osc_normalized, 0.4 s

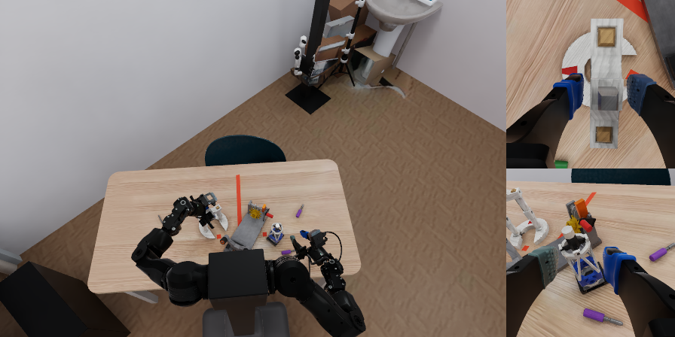R 186 -224 206, 81 48 -34, 42 -88 -24, 41. L 330 118 146, 23 -36 -91, -85 -53 -1, 40. Camera -162 -38 1334, 50 -3 -86, -8 -100 -1

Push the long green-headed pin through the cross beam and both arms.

[0.000, 0.000, 0.000, 0.000, 0.000, 0.000, 0.14, -0.049, 0.054, 0.092, 0.004, 0.011, 0.005, 0.14]
